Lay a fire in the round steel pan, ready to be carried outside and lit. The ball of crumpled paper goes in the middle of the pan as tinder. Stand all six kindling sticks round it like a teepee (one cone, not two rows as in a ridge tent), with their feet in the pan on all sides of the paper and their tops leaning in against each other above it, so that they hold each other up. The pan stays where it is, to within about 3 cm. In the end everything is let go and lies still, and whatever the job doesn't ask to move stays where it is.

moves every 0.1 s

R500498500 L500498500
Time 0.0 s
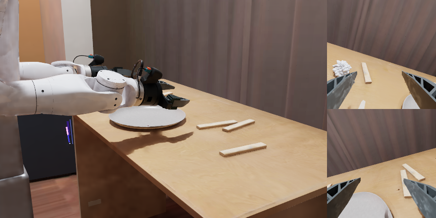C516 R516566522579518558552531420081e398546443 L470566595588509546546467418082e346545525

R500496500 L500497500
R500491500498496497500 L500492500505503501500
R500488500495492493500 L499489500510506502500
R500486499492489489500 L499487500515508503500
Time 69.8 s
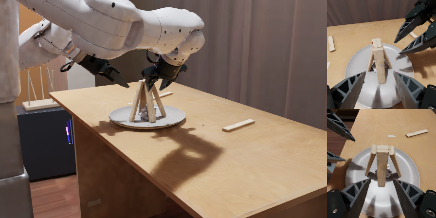C516 R494565531467574559586499551041e473508427 L471562535570565530535504407050e360547549

R513489493499492492509 L497483519509517499500
R515491493499491491500 L500484522510517498500
R515492494499490490500 L502487524510518498500e499469569
R515493494499490490500 L503489526511517498500e501459572
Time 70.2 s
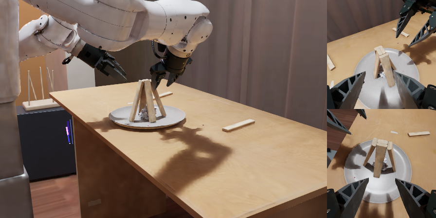C516 R500562527469580552577488563050e475504429 L470557543578561516508516402050e356537573

R514493495499490491500 L505490528514517498500
R516494495498490491500 L505492525513517498500
R516496496498490490500 L506494526513516498500
R516496497499490490500e507485506 L505496527514515499500
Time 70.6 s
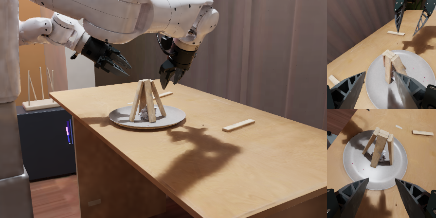C516 R506560525473585546565480574050e478501431 L473554551582556506484533407050e355521593

R515496497499490491500e507485506 L506497528515514500500e499457530
R518496496498491490500 L506498527515514499500e499460524
R518497496498490491500 L507498527515514499500
R516498497499490491500 L506500527515513500500
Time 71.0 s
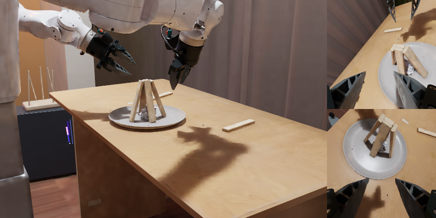C516 R512560523478589541552475582050e480497434 L475554559584555500468549419050e355507601

R516499497499490491500 L507499527516513500500
R516499498498490491500e505488506 L507500527516512501500
R516499498498490490500e505487506 L507501527516511502500
R518498497499490490500 L507501526516511502500
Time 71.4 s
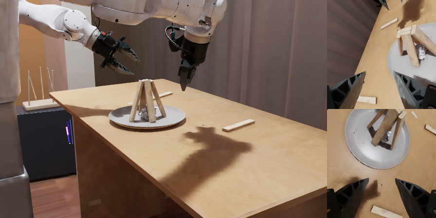C516 R520560521486592536534471590050e481493436 L478554570582557496452566442050e355499604

R517499497499490491500 L508502525517511502500
R516501498498491491500 L508502525517510503500
R515501499499490490500 L508502524517510504500
R516501499499490490500 L509502523517510504500
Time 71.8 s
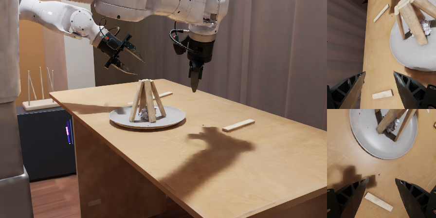C516 R527561519494595532516469594050e482492438 L481555580579562498441574468050e358496606

R516501498498490491500 L509503523516509505500
R516501498498490491500 L508503523516508506500
R516502499499490491500 L509503522517508506500
R515502499499490491500 L509504521516509507500
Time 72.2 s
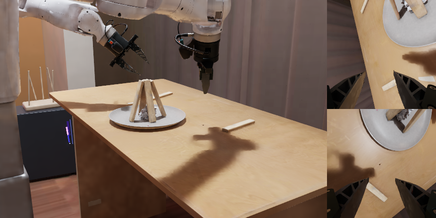C516 R534562518503596529498471596050e482491439 L484558589573569503432573495050e363493607

R515503498499490491500 L509505521516508508500
R515503499499490491500 L509505523516507508500
R515504498498491491500 L509506520515508509500
R515504499498490491500e501494502 L509506521515508510500
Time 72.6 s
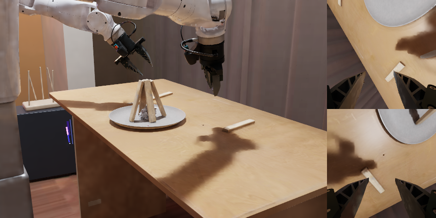C516 R540564517512595528481474595050e482491440 L487561598564576512423562519050e371492607

R514505499499490491500e501494502 L510506520515508510500
R515504497498490491500 L509507520515507511500
R515506497498490491500 L508510520515507512500
R515506498498491491500 L509510519514508512500
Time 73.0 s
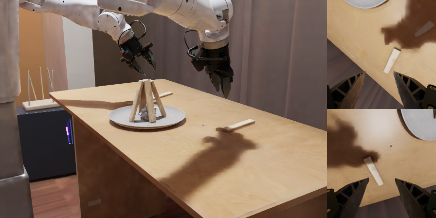C516 R547565516521594528464481591050e483490440 L490564606553582523418542539050e381490605

R512508499498491491500 L508512518513508512500
R511510499498490492500 L508513517513507513500
R510511499499490492500 L506515514512507513500
R509510498499492493500e501494501 L506514510510506511500
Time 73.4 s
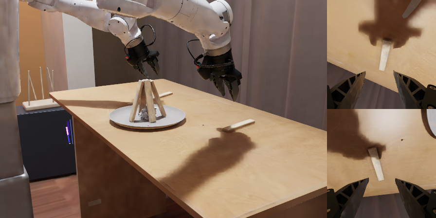C516 R552569516529591530450488585050e482490440 L492570612540586532418518554050e392489602

R506509498499495495500e502493502 L504512508508504508500
R508506497498495494500 L503510504506504507500
R506505501499494495500 L501509502505504507500
R503507500499495496500 L501507501505504507500
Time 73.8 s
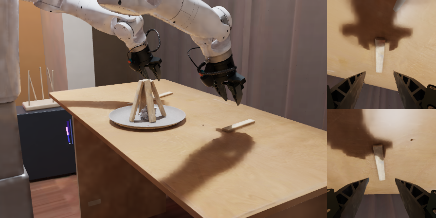C516 R555572515533589531442493581050e483489441 L493574614533587538420505559050e398490599

R503506500499496496500 L501506501504503506500
R501507500499495496500 L501503500502501503500
R500508501499494495500
R500508500499494495500
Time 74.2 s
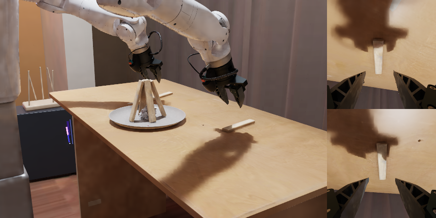C516 R556574516537587532436499577050e483489440 L493575614530587539421500561050e400490597

R499506500500497498500
R499503500
R499501500
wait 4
R502510503 L503510503
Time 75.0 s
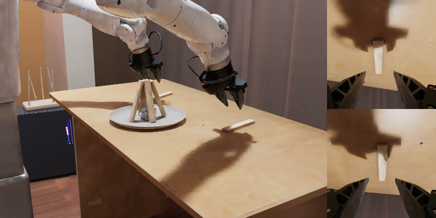C516 R556576516538587533435499576050e482490441 L493576615530587540420500561050e401490596

R504519505 L506520506
R504528506 L506531507
R505530506 L505533506
R503521504 L502522503
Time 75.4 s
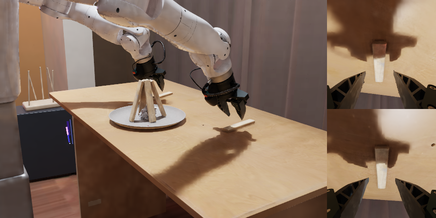C516 R558585518538587533435499576050e482495447 L496586617530587540420500561050e405495592

R502516503 L501517503
R503516503 L503518503500501500500
R501513501 L500514502
R500508501 L499509500
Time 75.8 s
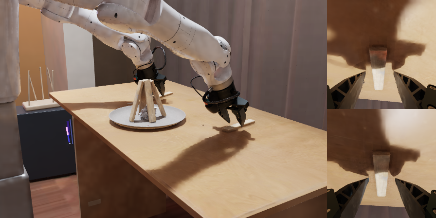C516 R559590519537587533435499576050e481498452 L497591618530587540421500561050e407498590

R501505502 L501507501
R501504501499500500460 L500506500500501500460
R500502500499500500460 L499503499500501500460
R500500500500500500462 L499501499500500500463
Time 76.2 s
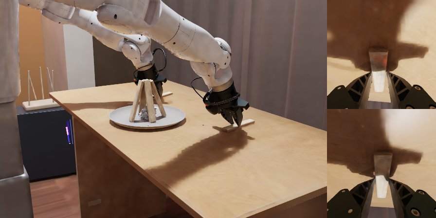C516 R559591519538587533435499576024e481498453 L497592619531587540421500561024e407499589

R500500499500500500477 L499501500500500500477
R500500499500500500477 L499501500500500500477
R500500500500500500477 L500501499500500500477
R500496500 L500497500
R500491500 L500492500
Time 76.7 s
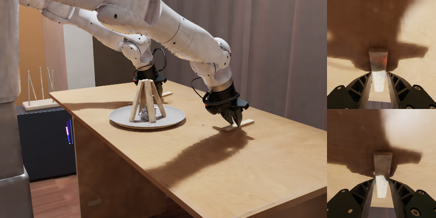C516 R559591519537587533435499576024e481498453 L497592618530587540421500561024e407498590

R501483500 L500483500
R502477500 L501477500
R502483500 L502484501
R502492500 L502494501
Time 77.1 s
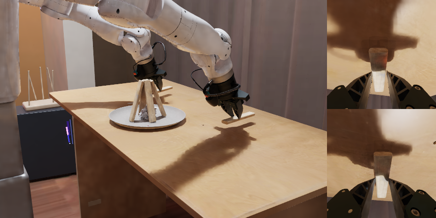C516 R559585519537587533435499576024e482495450 L497586619531586540421500561024e406495592

hold
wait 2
R500494500500506502490 L500494499496498498490
R499489500500511504490 L500489498492496496490
R495481502502514506490 L498481496489494495490
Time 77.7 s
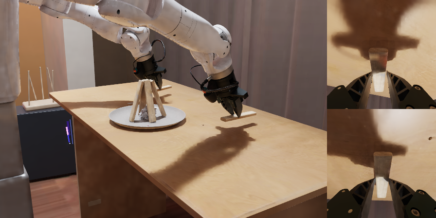C516 R558582518537589528444497583024e482495449 L496583617532588534419507558024e403494594

R491477501502516507490 L496477492487493494490
R487477501502517507490 L495477489487493494490
R483479502503517507490 L493479487487493494490
R481482501504517507490 L492481484487493495490
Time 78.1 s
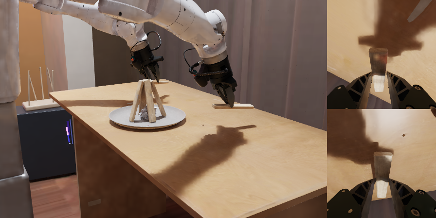C516 R553575518534591522465490593024e482493446 L494576613536591522415522548024e396491599

R480485499503518507490 L491483483487492495490
R478487499503518507490 L491485481486493496490
R477488501504517507490 L489487481486493496490
R476490500505517507490 L489489481486492497490
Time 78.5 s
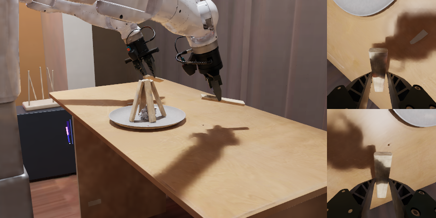C516 R543569518529594518495482598024e482493442 L490570604540591505412537530024e388490603

R476491499505517506490 L489490479486493497490
R476492499505517506490 L489491479486493497490
R475493499506517507490 L489492479486492498490
R475494499506517507490 L489493478487492499490
